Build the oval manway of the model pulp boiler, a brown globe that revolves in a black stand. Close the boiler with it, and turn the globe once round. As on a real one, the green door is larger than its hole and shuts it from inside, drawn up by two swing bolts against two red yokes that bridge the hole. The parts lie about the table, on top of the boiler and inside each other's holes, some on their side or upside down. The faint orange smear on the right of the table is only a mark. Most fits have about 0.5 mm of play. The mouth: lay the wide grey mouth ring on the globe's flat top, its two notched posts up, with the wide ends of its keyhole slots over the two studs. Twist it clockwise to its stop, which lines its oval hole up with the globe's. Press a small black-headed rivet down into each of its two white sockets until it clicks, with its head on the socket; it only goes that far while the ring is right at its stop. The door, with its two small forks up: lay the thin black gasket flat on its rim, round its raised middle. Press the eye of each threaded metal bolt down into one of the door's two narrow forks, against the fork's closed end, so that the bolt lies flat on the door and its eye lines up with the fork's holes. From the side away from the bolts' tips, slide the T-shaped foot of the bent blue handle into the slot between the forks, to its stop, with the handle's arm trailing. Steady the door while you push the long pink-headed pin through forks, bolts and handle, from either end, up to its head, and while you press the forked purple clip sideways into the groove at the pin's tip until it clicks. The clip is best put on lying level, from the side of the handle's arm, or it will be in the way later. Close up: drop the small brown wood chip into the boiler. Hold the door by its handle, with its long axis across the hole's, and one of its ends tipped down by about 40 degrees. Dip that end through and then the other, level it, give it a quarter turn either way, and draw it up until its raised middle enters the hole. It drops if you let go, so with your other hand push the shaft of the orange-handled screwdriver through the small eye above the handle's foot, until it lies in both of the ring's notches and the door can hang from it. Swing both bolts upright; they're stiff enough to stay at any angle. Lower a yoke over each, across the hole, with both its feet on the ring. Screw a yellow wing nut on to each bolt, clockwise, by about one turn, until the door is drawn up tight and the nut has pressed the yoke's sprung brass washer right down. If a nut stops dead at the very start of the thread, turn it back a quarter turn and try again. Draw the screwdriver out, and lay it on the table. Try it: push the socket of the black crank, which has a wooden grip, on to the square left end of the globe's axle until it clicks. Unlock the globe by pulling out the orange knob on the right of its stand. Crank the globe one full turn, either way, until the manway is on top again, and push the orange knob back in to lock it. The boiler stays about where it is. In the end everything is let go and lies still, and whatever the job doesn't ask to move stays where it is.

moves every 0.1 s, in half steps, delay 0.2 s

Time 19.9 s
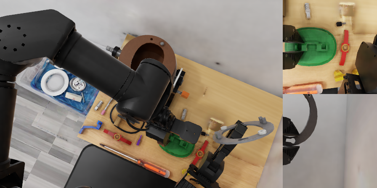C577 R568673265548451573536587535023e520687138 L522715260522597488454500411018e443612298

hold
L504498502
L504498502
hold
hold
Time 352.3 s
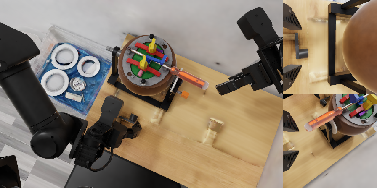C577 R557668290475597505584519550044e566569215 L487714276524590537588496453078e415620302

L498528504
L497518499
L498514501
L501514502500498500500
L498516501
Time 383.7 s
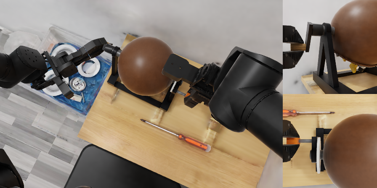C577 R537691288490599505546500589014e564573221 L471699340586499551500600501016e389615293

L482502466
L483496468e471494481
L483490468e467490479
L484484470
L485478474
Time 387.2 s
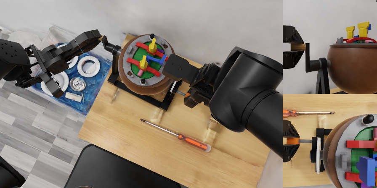C577 R537691287490599505546500589015e564573221 L469678337586499551501600501016e382598284

hold
R493500504e499506506
R479500512e502514513
R473500513e502518518
R479500512e502512511
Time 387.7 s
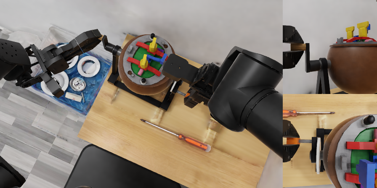C577 R537691287490599505546500589015e564573221 L469678337586499551501600501016e382598284

R487500506
R487500506
R489500505
R489500505
R489500505
R489500505
R487500506
R489500505
R489500505
R489500505
R489500505
R487500506
R489500505
R489500505 L499502498
R489500505 L498502497
R489500505
R489500505
R489500505
R489500505
R489500505
R489500505
R489500505
R489500505
R489500505
R489500505
R489500505
R489500505
R489500505
R489500505 L498500497
R489500505 L497500495
R489500505 L498500497
R489500505 L498500497
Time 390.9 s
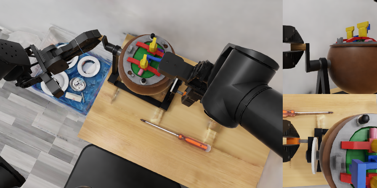C577 R536691288491600504546500589015e565575223 L469678336586499551500600500016e382598284

R489500505 L501500497
R489500505 L501500497
R489500505
R489500505
R489500505
R489500505
R489500505
R489500505
R489500505
R489500505
R489500505
R489500505 L498500497
R489500505 L498500497
R493500504 L497502495
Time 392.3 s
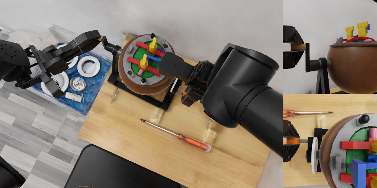C577 R536691288491600504546500589015e565575223 L469678336586499551500600501016e382598284

R495500503 L497502495
R497500502 L499502496
L499502496
hold
hold
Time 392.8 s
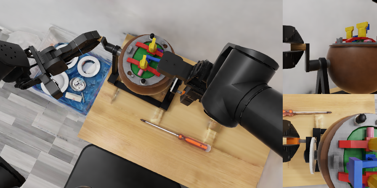C577 R535691289490599505546500589014e565575223 L468678336586499551500600501016e382597284

hold
L499502498498500501521
L499502498498500501521
L501500497498500501518
L505492497501502497507
L488488496
L471488496
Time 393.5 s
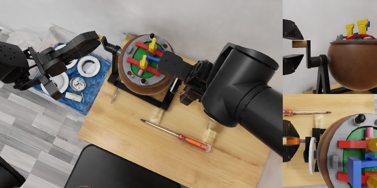C577 R534691289490599505546500589014e565575223 L467680335586502552498600499034e382597284

L467490498
L484490498
L490490499
L489488498
L487488499
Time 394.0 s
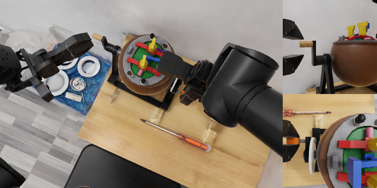C577 R534691289490599505546500589014e565575223 L461680334586502551498600499035e381596282

L490488499
L492488498
L493490500
L493490500
L493488500e486502490
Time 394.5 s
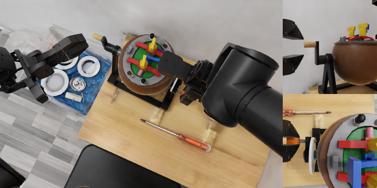C577 R534691289490599505546500589014e565575223 L458680333586502551499600499035e381595281

L498488501e486502490
L502488503
L506490501
L506490501
L506490501
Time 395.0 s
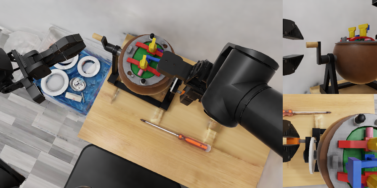C577 R534691289490599505546500589014e565575223 L456680333586502551498600499035e379595280

L506490501
L506490501
L506490501
L506492501
L503494501
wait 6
R499500498500500500526
R499500498500500500526
R502500499499500498523
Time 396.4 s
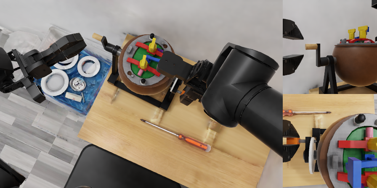C577 R534691289490599505546500589015e565575223 L456678333586500551500600500035e379595280

R503502498499500498510
R505502497
R505502497
R505502497
R505502497
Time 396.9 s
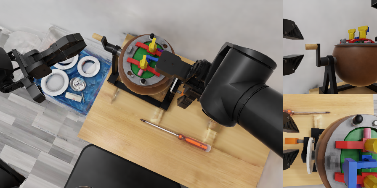C577 R533691290490599505545500589039e564575223 L456678333586500551500600500035e379595280

R505500497
R505500497
R505500497
R505500497
R505500497
R505500497
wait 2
R509480496e497484488
R522442490e487456463
R524428493e484450455
R517456500e491472472
R506488501
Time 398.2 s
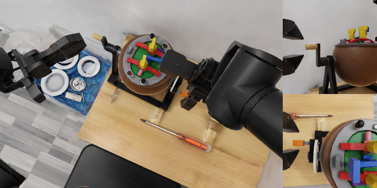C577 R535686288489599504545502589039e563572220 L456678333586500551500600500035e379595280

hold
hold
hold
hold
hold
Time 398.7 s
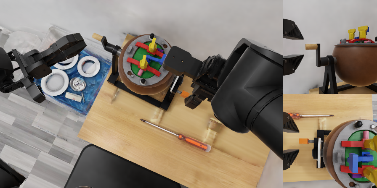C577 R537681288490599505546500589039e562568217 L456678333586500551500600500035e379595280

hold
hold
hold
hold
hold
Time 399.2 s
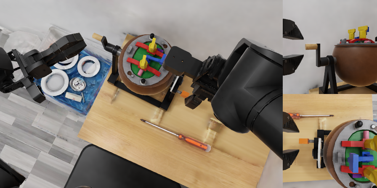C577 R537681288490599505546500589039e562568217 L456678333586500551500600500035e379595280

hold
hold
hold
hold
hold
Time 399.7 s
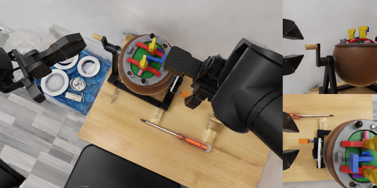C577 R537681288490599505546500589039e562568217 L456678333586500551500600500035e379595280

done
